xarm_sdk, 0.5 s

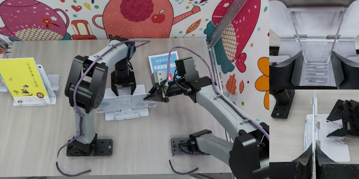R 186 -18 148, -12 95 -29, 99 10 -6, 3. L 228 76 61, -41 -2 -91, 9 -100 -2, 55. Camera -23 28 810, 35 0 -94, -2 -100 -1
right.set_servo_cartesian([185.8, -17.6, 147.7, -168.8, -72.9, 85.3])
right.set_gripper_position(27)
left.set_servo_cartesian([227.9, 75.5, 61.1, -178.8, 24.2, 5.9])
left.set_gripper_position(542)

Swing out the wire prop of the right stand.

right.set_servo_cartesian([184.0, -17.1, 146.8, -169.1, -72.6, 85.7])
right.set_gripper_position(0)
left.set_servo_cartesian([230.3, 76.7, 60.1, -179.4, 26.4, 5.1])
left.set_gripper_position(498)
